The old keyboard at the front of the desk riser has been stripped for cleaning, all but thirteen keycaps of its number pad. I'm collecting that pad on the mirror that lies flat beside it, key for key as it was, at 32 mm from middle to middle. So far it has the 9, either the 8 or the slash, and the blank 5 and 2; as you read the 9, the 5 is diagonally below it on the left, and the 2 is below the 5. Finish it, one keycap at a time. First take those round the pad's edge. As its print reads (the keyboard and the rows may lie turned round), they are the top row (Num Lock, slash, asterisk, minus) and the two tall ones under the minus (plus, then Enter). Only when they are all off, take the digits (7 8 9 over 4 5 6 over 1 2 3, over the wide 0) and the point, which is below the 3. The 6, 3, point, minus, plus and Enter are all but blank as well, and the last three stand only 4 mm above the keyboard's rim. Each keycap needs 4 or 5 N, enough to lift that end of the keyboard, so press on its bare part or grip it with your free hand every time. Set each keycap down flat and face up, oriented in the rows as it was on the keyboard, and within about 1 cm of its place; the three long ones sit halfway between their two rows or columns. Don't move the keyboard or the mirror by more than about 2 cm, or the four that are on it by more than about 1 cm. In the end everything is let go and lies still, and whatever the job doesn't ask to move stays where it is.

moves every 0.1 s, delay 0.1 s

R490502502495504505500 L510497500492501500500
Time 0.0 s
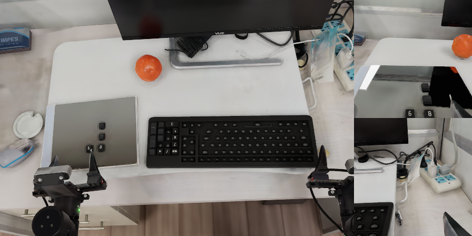C566 R577693316504509599600506495088 L422696316495513599599491506088

R481503504490508510500 L520495501484502501500
R482499505489514514489 L521492500481501501500
R485496506490516515489 L519495500480499501500
R483498505490516516466 L519495499479499501500
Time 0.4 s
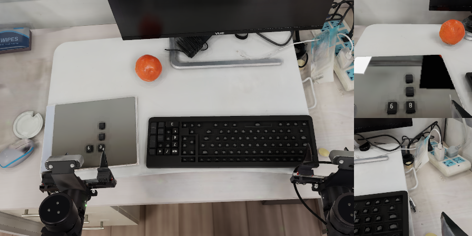C566 R567695317510527596598516485078 L432693316500536593600494502088

R481500505489515516471 L520495499479499501500
R481503504488515516460 L520495499480499501500
R481504504487515515470 L520496498480500501500
R480505503487514515461 L520496498479500501500
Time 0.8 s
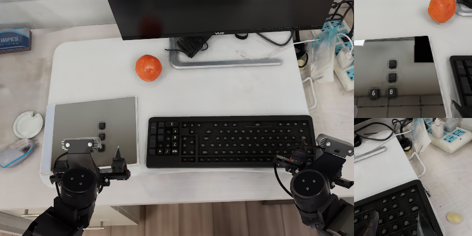C566 R558695320519545587590529466026 L442690316501559580600497501088

R480505502487514515474 L521495498479500502500
R480505502487514515490 L522496497479501501500
R479505502487513514500 L522496496479501501500
R488504500491509509500 L513498496486501500500
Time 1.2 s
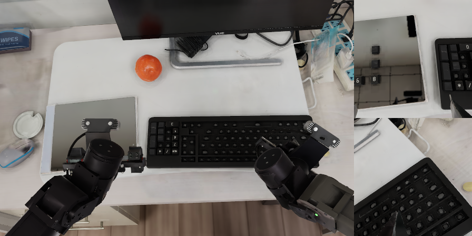C566 R549697322522563575576537447000 L451688316500579562600500500088

R490504499492508508500 L510499495487501501500
R488503500492508508500 L512496496487501501500
R487503501492507508500 L513496497487501501500
R494502500495505504500 L507499496491500500500
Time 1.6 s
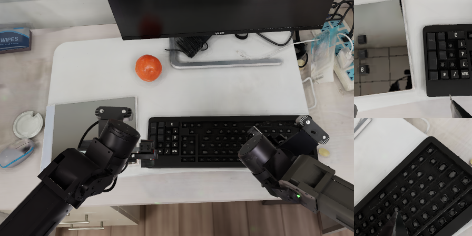C566 R543698323521572566567539437000 L456686316501587548600500498088

R495501499495504503500 L505499496493500500500
R495501500495504503500 L506498497493500501500
R494501500495504504500 L507498498493501501500
R496501500496504503500 L506498497493501501500
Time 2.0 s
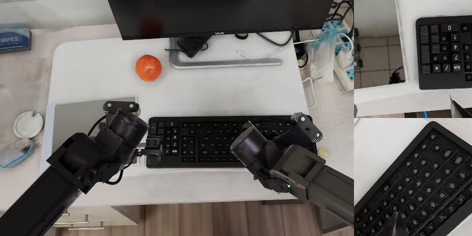C566 R540698323519577561563538432000 L459686316500591541600501497088

R496501500496504503500 L506497497493500500500
R495501500495504503500 L506498497493500500500
R497501500496504502500 L504499497494500501500
R500500499498503501500 L501499497496500501500
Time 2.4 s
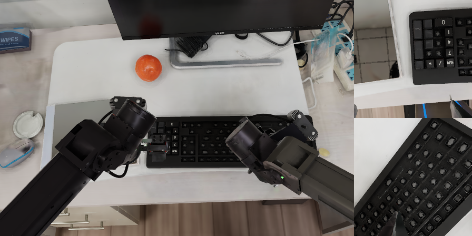C566 R537699324518581556558538428000 L462685315500594534600501497088

R502500499 L499499497
R503499499 L498500498
R503499499 L498500498
R502499499 L498500498
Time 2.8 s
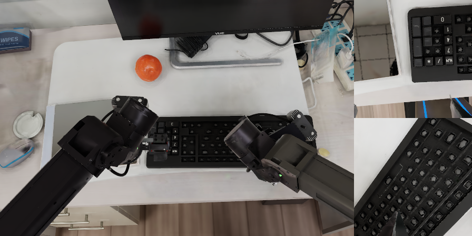C566 R537699323518581556557537427000 L462685315500594533600501497088

R502499500 L499500498
hold
hold
hold
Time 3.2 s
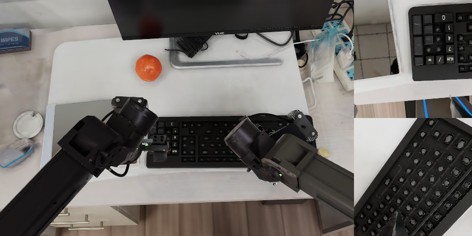C566 R538699323519581555557537426000 L461685315500595532600502497088

hold
R499501500496503504500 L501500500499508499500
R497501501492507508500 L502501501497516499500
R493505501488508512500 L504503502496522500500
R490508501487508512500 L507505503496524500500
R487509501487509512500 L509507504496524500489
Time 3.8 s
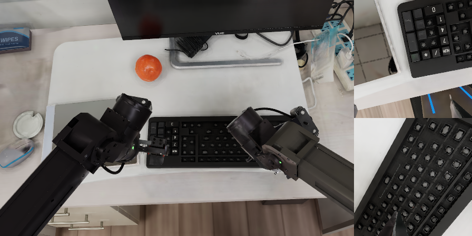C566 R536700325513590542542534416000 L462686315508596525596499472086

R485510502487509513500 L510508504496524501489
R484511503487509513500 L510509505496524501479
R483511504487509513500 L511510505496523501484
R483511504487509513500 L512511505496523501477
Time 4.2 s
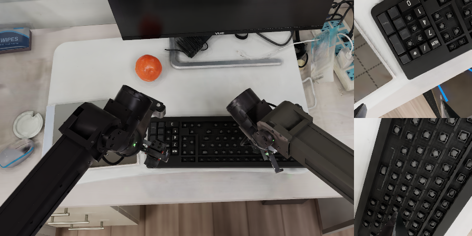C566 R531703327504596529529527408000 L465689316512598517586498450063

R483511503487509513500 L512512505496524502484
R483511503487509513500 L512513505496524502478
R483511503487509513500 L511513504495523502484
R485510502487509513500 L511513503495523502482
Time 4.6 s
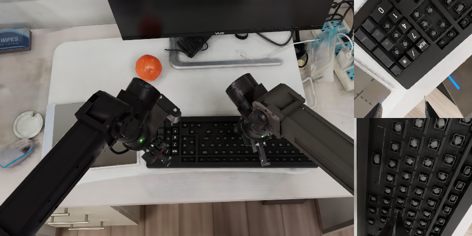C566 R525707330492599515514516402000 L469694318513599508569497428034

R487510501487509513500 L511514503496523503489
R490509499487508513500 L511514503497524503495
R492509498487508513500 L511514503497524503500
R494510498492505508500 L510514503496524503500
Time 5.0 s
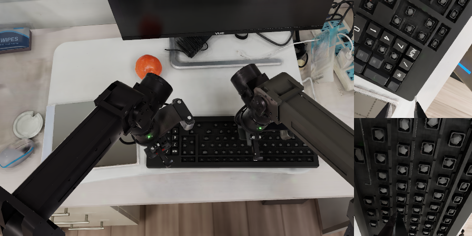C566 R523711331478598501501502400000 L473699320510600501546496411024

R495512498496502504500 L509514502496523504500
R495513498 L507513500497523504500
R496512498 L505512500498523504500
R496507498 L502508500499515503500
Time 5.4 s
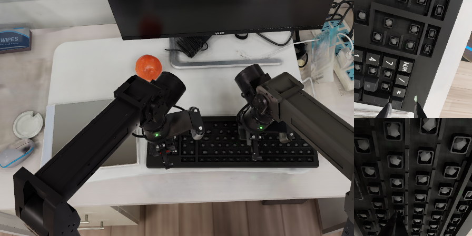C566 R523715331476597499498499400000 L476704321505600495520494402024

R496505498 L501507500499515503500
R497505498 L501507500498517504500
R497505498 L501507499498515504500
R496506498 L500507498499509502500
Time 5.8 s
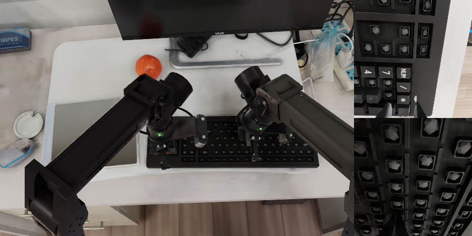C566 R523716331476597500498499400000 L476707322500600493503493400024

R496507498 L500508498499504501500
R496507499 L500509499499503501500
R496508498 L500508499
R496508498 L500506499
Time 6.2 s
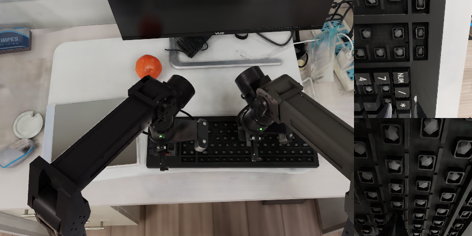C566 R523716331476597500498500400000 L476709322499600492500492400024

R496508499 L500504499
R496508499 L500503499
R496508498 L500503499
R496508498 L500502499
R496508499 L500502498
R496508499 L500502499
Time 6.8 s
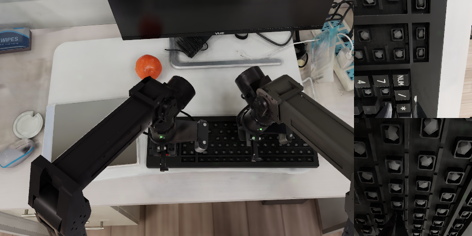C566 R523716331476597500498500400000 L476709322499600492499492400024

R496508498
R496508498
R496508499
R496508499
R497508498
R496508499
R496508499 L499505501
R496508499 L499509502500501500500
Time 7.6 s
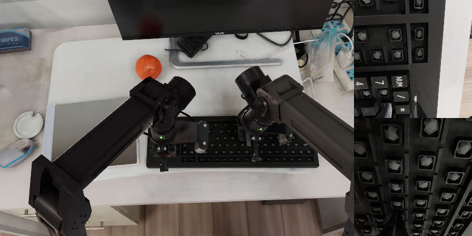C566 R523716331476597500498500400000 L476710321498600492498492400024

R496508498 L499511502
R496508498 L500510502
R497508499 L500508501
R497508499 L500506501
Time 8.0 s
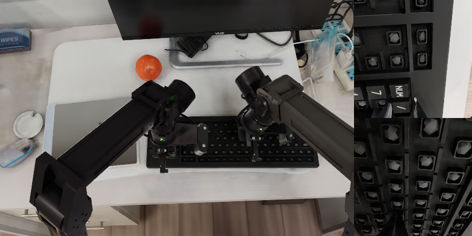C566 R523716331476597500498500400000 L476714322498600492497492400024

R496508498 L500503501
R496508498 L500502501
R496508499 L500501501501500500476
R497508499 L500501501501500500476
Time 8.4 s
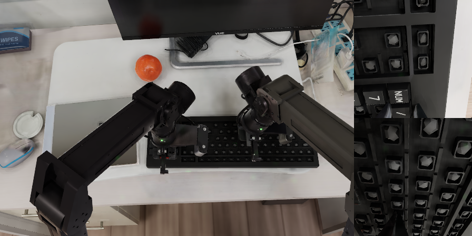C566 R523716331476597500498500400000 L476715322498600492497492400017

R497508498 L500500500500500500484
R496508498 L500500500500500500484
R496508499 L500500500500500500484
R497508499 L500496500
R497508498 L500493501
R496508498 L500489501
R496508499 L500484501
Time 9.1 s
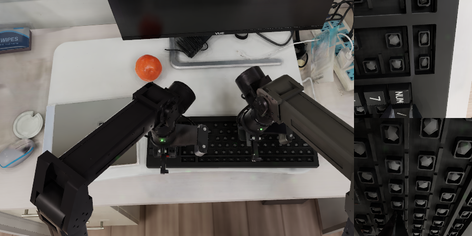C566 R523716331476597500498500400000 L476714322498600492497491400017

R497508499 L500479501
R496508498 L499476500
R496508498 L499483499
R497508499 L499492498
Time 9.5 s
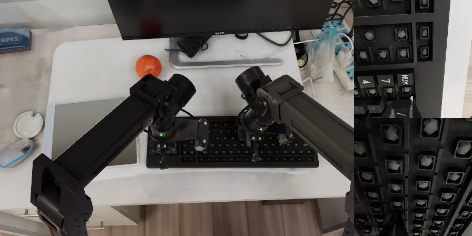C566 R523716331476597500498500400000 L476708323498600492497492400017

R496507499 L499497498
R496508498 L500497499
R497508498 L500497499
R497508499 L500497499
R496508499 L500497499
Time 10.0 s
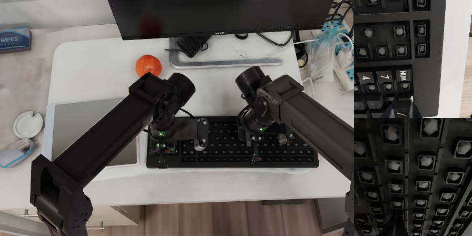C566 R523716331476597500498500400000 L476707322498600492497492400017

R496508498 L500498500
R496508498
R496508499
R497508499
R497508499
R496508498
R496508498
R497508498 L485498498501499499490
R497508499 L471496496502498499490
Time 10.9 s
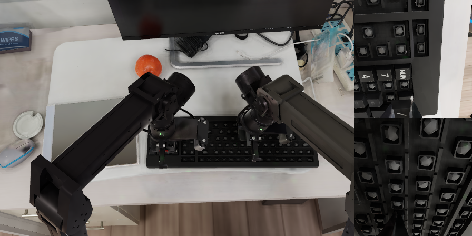C566 R523716331476597500498500400000 L474707322498600492497492400017

R496508499 L473496498
R496508498 L474500498502499500490
R497508498 L468503497
R497508499 L462502497501499501490
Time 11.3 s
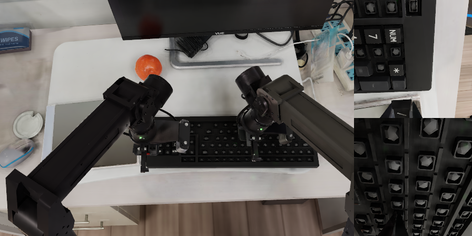C566 R523716331476597500498500400000 L462705320499600494501494400017

R496508499 L477502499
R497508498 L478504499
R496508498 L470506497501500500490
R496508499 L462505496
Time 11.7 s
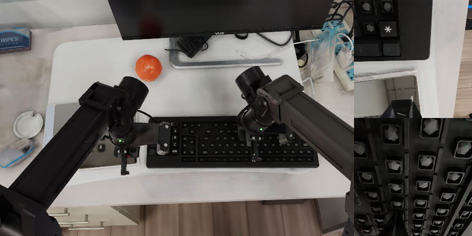C566 R523716331475597500498500400000 L451706319499600494502494400017

R497508499 L478504499
R497508498 L479507499502501500490
R496508499 L471510497
R496508499 L468509497501499500490
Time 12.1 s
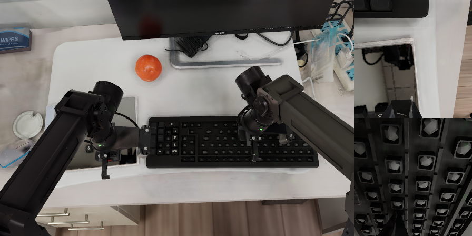C566 R523716331475597500498500400000 L440708318500600496504496400017

R496508498 L477514499501500500490
R497508498 L483518499502500500490
R496508499 L491517500
R496508499 L497514502
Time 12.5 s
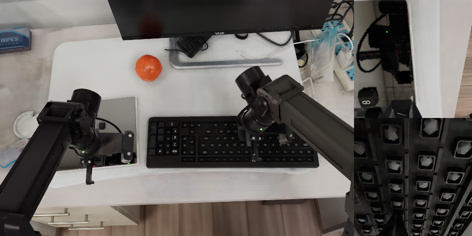C566 R523716331475597500498500400000 L432713317500600498505498400017

R496508498 L500511502
R497508498 L500510501
R497508499 L500508501
R496508499 L501506501
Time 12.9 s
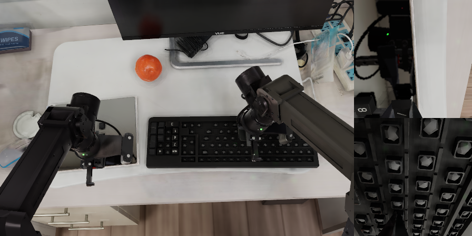C566 R523716331475597500498500400000 L432715317500600499505499400017

R496508498 L501505500499500500514
R497508498 L500504500499500500507
R496508499 L500504500
R496508499 L500504500
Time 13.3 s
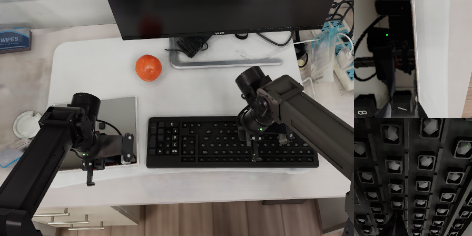C566 R523716331475597500498500400000 L432716317500600499505499400024

R497508498 L500504500
R497508498 L500502499
R496508499
R496508499 L500492500
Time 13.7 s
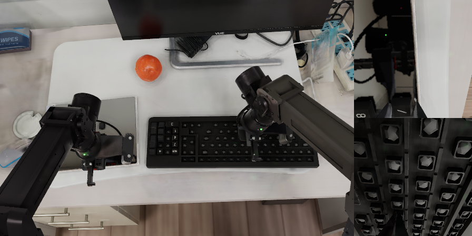C566 R523716331475597500498500400000 L432716317500600498505498400024

R496508498 L501484500
R496508498 L514480501499501500500
R497508499 L527480502498502500500
R496508499 L529484502497502500500
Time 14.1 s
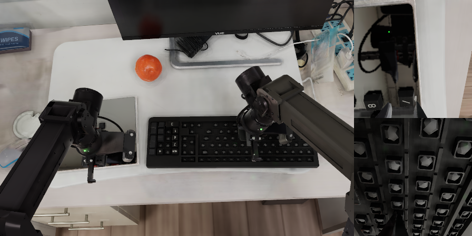C566 R523716331475597500498500400000 L438710319500600498502498400024

R496508498 L529489501
R497508498 L533492502
R497508498 L536493503498500500500
R496508498 L521496502
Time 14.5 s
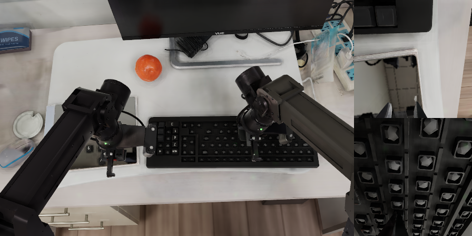C566 R523716331475597500498500400000 L451707320500600496499496400024

R496508498 L522497502
R496508499 L529497503499499500500
R497508499 L534497504499500500500
R496508498 L522497502
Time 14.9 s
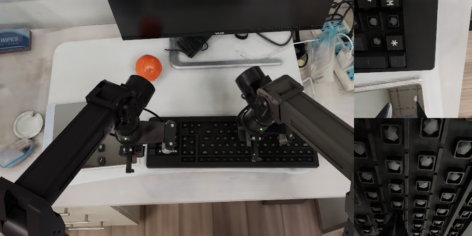C566 R523716331475597500498500400000 L461706321499600495498495400024

R496508498 L517499501499500500500
R496508499 L516501501
R496508499 L517502501498501500500
R497508498 L514501501
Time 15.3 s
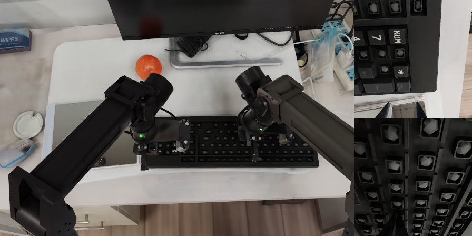C566 R523716331475597500498500400000 L468707322499600494497494400024

R497508498 L511500500
R496508498 L508499500
R496508499 L505502500
R496508499 L502505499
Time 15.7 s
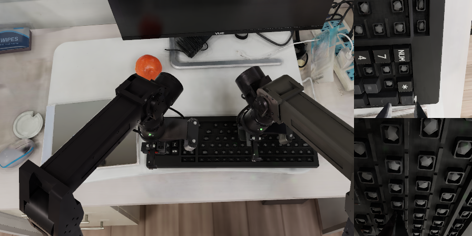C566 R523716331475597500498500400000 L471707323499600493497493400024

R496508498 L502507499
R497508498 L502507499
R497508499 L502504500
R496508499
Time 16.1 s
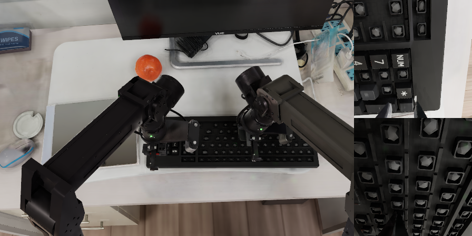C566 R523716331475597500498500400000 L471709322498600493497493400024

R496508498
R497508498
R496508499
R496508498
R497508498
R497508499
R496508499
R496508498
R497508498
R497508499
R496508499
R496508498 L500505499
R497508498 L499510499
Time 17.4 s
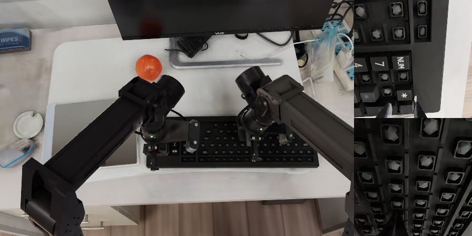C566 R523716331475597500498500400000 L471710322499600492498492400024

R497508499 L500511500
R496508499 L500510501
R496508498 L500508500
R496508498 L500506500
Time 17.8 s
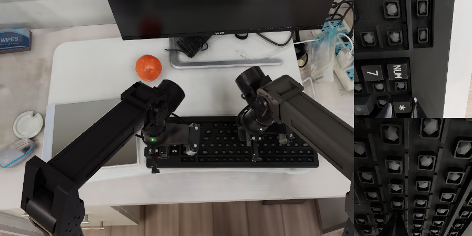C566 R523716331475597500498500400000 L471714322499600492498492400024

R497508499 L500503501
R496508499 L500502501
R496508498 L500502500500500500477
R497508498 L500501501500500500477
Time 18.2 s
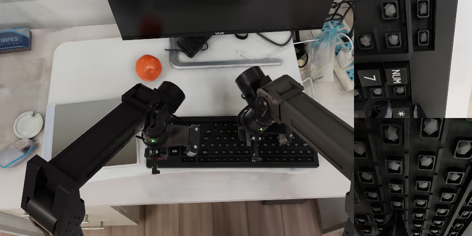C566 R523716331475597500498500400000 L471715322499600493498493400017

R497508499 L499500500500500500484
R496508498 L499500500500500500484
R496508498 L499501500500500500484
R497508499 L500497500
R497508499 L500494501
R496508498 L499489501
R497508498 L500484501
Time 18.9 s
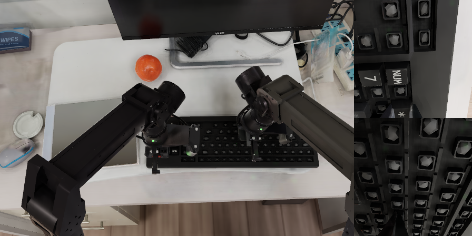C566 R523716331475597500498500400000 L471715322499600492498492400017

R497508498 L500478502
R496508499 L499476500
R496508498 L499483500
R497508498 L498492499
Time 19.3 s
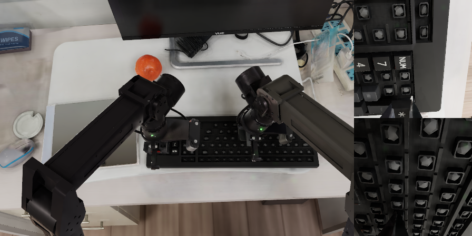C566 R523716331475597500498500400000 L471708323499600492498492400017

R497508499 L499497499
R496508499 L499497499
R496508498 L499497499
R496508498 L499497499
R497508499 L499497500
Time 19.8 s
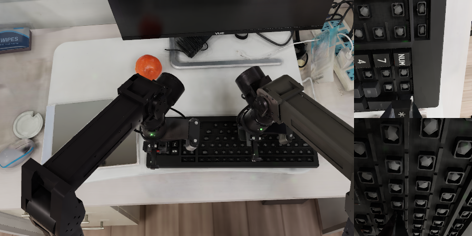C566 R523716331475597500498500400000 L471707322499600492498492400017

R496508499 L500498500
R496508498
R497508498
R497508499
R496508499
R497508498
R497508498 L485498498
R496508498 L470496496501498500490
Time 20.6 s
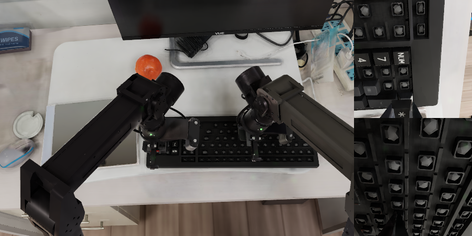C566 R523716331475597500498500400000 L470707322499600492498492400017

R496508498 L470496497
R497508498 L471500498502499501490
R497508499 L467503496
R496508498 L462502497
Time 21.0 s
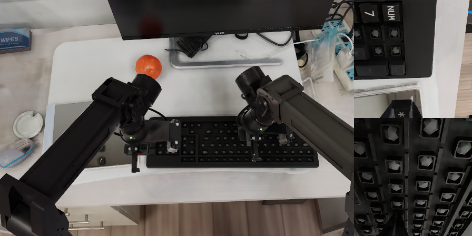C566 R523716331475597500498500400000 L457705320499600494501494400017

R497508498 L475502499
R497508499 L475503498501501500490
R496508499 L469505497
R496508498 L462505497501499500490
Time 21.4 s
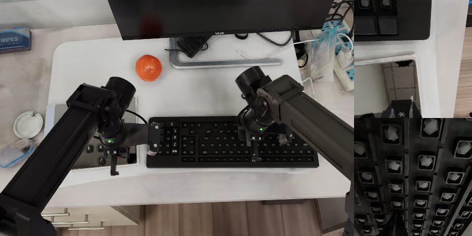C566 R523716331475597500498500400000 L445706319499600495502495400017

R497508498 L476504498
R496508499 L477506498
R496508499 L471509497501501500490
R497508498 L464510496502500500490
